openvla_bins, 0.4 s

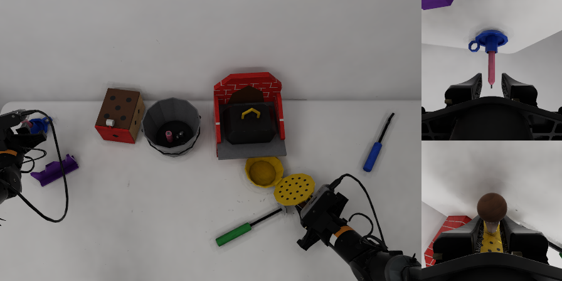R 223 155 747, -29 -31 91, -61 79 7, 20. L -473 -26 765, -32 -51 80, -93 33 -16, 32. Camera 776, 0 -44 -90

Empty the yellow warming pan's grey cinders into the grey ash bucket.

128 127 128 128 128 128 91 128 128 128 128 128 128 81
